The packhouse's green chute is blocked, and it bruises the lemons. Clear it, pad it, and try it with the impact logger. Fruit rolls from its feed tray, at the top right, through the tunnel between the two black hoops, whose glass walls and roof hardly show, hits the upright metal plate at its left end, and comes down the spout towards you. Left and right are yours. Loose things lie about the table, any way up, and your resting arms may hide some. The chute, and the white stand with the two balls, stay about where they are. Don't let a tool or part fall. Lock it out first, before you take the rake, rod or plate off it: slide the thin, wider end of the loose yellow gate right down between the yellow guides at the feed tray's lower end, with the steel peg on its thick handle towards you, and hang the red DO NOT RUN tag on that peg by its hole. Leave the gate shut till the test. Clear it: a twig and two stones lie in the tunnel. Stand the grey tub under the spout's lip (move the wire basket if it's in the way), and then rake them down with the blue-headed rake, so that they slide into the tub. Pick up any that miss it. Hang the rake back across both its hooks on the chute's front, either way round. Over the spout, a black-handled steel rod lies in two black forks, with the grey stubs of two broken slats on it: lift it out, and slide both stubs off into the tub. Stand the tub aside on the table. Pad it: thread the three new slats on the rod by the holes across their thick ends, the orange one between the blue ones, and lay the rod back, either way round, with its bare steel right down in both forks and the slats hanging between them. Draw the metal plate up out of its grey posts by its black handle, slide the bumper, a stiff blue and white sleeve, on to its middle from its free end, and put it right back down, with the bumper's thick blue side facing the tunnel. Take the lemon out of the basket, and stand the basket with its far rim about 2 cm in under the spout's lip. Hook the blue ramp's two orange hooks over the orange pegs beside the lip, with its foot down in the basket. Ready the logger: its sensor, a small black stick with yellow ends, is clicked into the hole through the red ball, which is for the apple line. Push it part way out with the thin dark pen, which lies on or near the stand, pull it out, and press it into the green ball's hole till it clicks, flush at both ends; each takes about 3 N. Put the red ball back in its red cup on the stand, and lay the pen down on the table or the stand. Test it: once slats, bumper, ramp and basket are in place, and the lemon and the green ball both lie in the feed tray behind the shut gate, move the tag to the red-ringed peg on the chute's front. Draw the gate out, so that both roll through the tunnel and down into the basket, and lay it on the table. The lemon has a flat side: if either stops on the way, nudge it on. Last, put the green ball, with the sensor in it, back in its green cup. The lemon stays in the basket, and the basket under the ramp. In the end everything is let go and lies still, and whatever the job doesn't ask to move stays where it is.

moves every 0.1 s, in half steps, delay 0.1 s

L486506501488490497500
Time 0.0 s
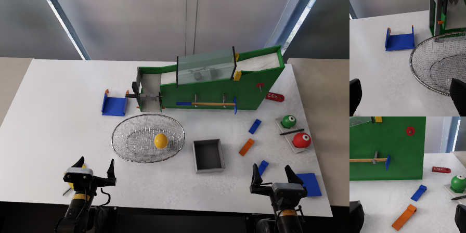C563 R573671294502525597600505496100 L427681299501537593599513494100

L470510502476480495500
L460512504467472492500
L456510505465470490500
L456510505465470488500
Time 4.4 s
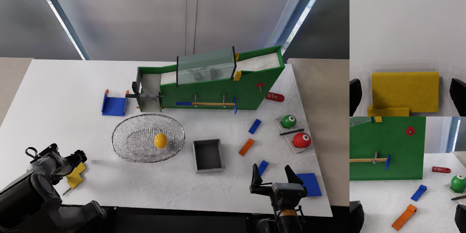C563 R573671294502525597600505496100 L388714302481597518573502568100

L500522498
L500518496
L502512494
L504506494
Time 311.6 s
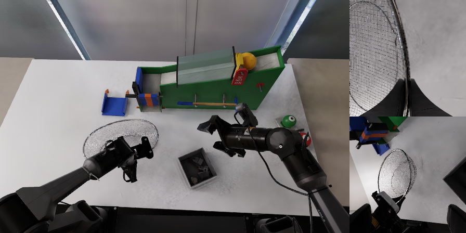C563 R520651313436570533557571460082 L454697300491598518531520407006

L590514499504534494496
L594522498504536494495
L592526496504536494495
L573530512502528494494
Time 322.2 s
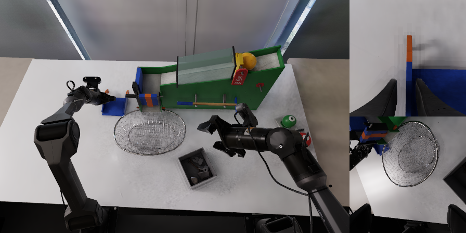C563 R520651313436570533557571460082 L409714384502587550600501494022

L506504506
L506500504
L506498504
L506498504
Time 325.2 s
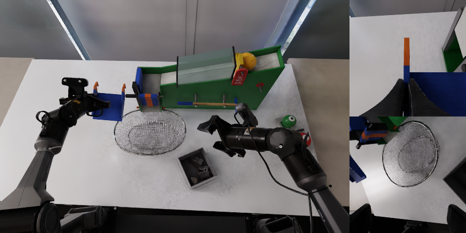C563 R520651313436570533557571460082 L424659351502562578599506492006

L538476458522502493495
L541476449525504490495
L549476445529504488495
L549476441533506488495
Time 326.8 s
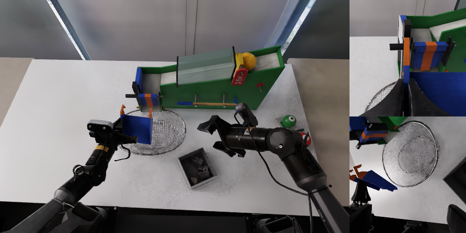C563 R520651313436570533557571460082 L450670333518538591598495483006

L510542533488498505495
L510554537484498507495
L510564541480496507495
L506548532486496507495
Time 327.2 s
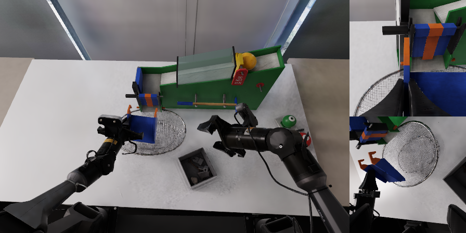C563 R520651313436570533557571460082 L453679338516548587599497483006

L501540524490496505495
L499538520492496504495
L499536518492498504495
L501530516492498502495
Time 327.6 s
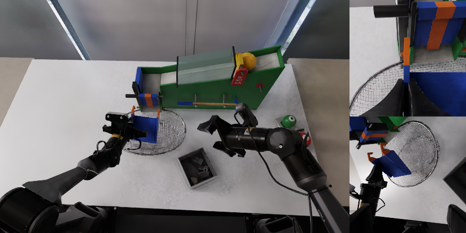C563 R520651313436570533557571460082 L453687341513554583599500484006

L501524514494498502495
L499518512
L499518510496498500495
L499516510496496500495
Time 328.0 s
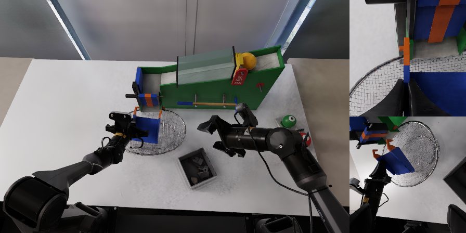C563 R520651313436570533557571460082 L454691342513557581599501484006

L499514512
L497514510498498502495
L494508508
L494502506
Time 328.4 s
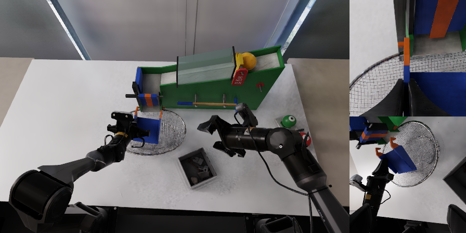C563 R520651313436570533557571460082 L454693343512559580599501484006

L496498506
L496498506
L496498506
L496498504
L496498504
L496498502
hold
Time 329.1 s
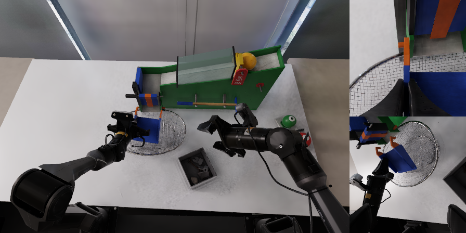C563 R520651313436570533557571460082 L454693344512559580599501485006

hold
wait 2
L499500510
L495498520
L498498526498498500495
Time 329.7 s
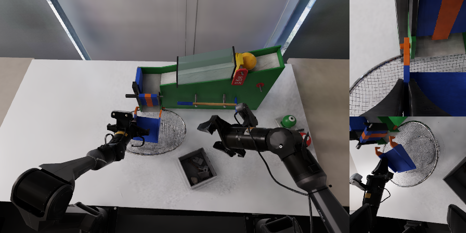C563 R520651313436570533557571460082 L453693346511558581599502485006

L499500524
L501502516
L506506506
L512506501
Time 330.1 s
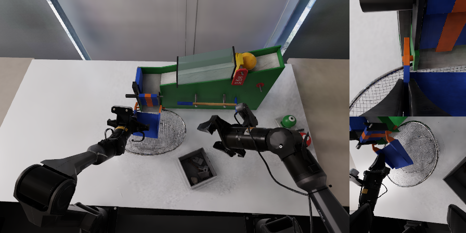C563 R520651313436570533557571460082 L454692349511558581599503484006

L512504501
L510504501498490498496
L510504497498486498496
L510506495498482500495
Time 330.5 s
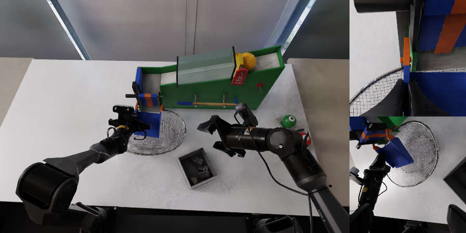C563 R520651313436570533557571460082 L455692350508559581599502488006

L508504498498480500495
L506504498498486500495
L502502498498492500495
L504502496
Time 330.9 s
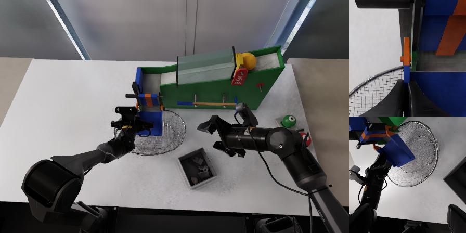C563 R520651313436570533557571460082 L455693350501559581600502497006

L504502498
L504502498
L504502498
L504502498
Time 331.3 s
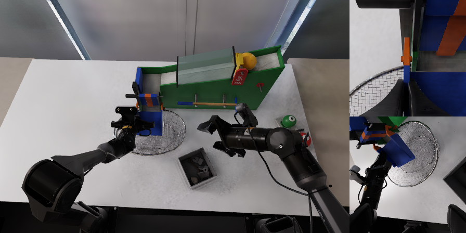C563 R520651313436570533557571460082 L456693350501559581600502498006

L504502498
hold
hold
L497504510
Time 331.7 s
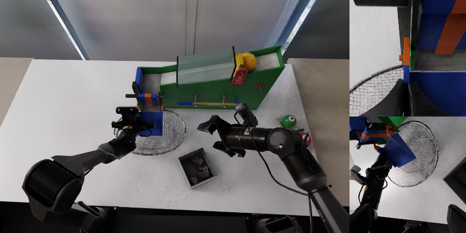C563 R520651313436570533557571460082 L456693350501559581600502497006

L493506522502498500495
L495514518504500500495
L497520510
L498516504
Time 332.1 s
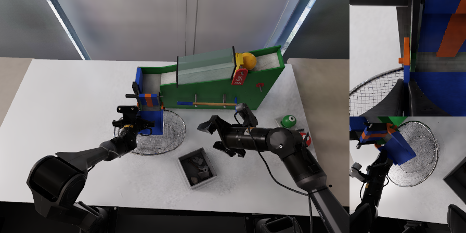C563 R520651313436570533557571460082 L456695352501558581600502497006

L496518498504500500495
L496522496506500500495
L496522496
L496520496510500499496
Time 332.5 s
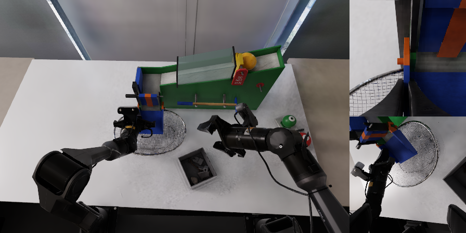C563 R520651313436570533557571460082 L456697353502555584600501497006

L494520496512500499496
L494522496516498499496
L496522496516500499496
L496520496510500499496
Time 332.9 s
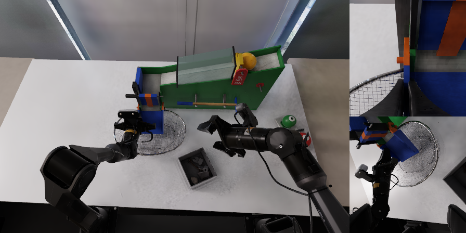C563 R520651313436570533557571460082 L456698353502546589600501497006

L496516496
L496514496
L496514496
L496514496
